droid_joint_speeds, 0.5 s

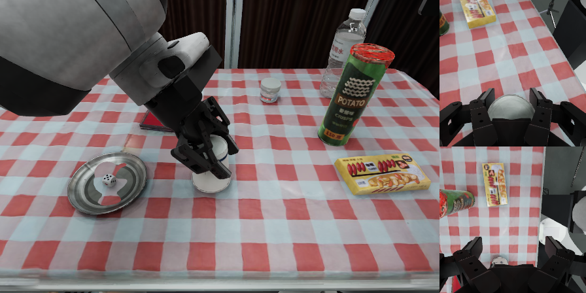R joints -1 -39 1 -154 -1 112 44, 321 -253 303, -5 -2 -100, -100 -2 5, 85. L joints -1 16 -26 -143 -66 144 95, 356 -43 72, -21 -61 -77, -96 30 3, 50. Camera 90 -23 377, 69 -2 -72, -2 -100 2

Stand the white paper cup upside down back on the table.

[0.00, 0.00, 0.00, 0.00, 0.00, 0.00, 0.00, 0.00, 0.00, 0.01, 0.00, 0.00, 0.00, -0.01, 0.00, 0.42]
